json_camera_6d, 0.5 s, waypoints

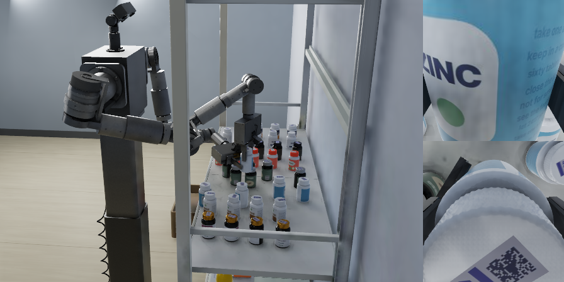R 142 58 1839, 0 94 34, -50 30 -82, 50. L 139 96 1854, 46 42 -78, -88 16 -44, 50. Camera 867, 0 -94 -34
{"right": {"position": [0.142, 0.058, 1.839], "rotation": [0.868, 0.167, -0.468, -0.497, 0.297, -0.815], "gripper": 0.050}, "left": {"position": [0.139, 0.096, 1.854], "rotation": [0.067, -0.893, -0.446, -0.883, 0.155, -0.443], "gripper": 0.050}}

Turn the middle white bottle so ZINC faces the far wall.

{"right": {"position": [0.141, 0.058, 1.840], "rotation": [0.065, 0.342, -0.937, -0.998, 0.024, -0.061], "gripper": 0.035}, "left": {"position": [0.139, 0.096, 1.853], "rotation": [0.068, -0.893, -0.446, -0.883, 0.154, -0.443], "gripper": 0.047}}
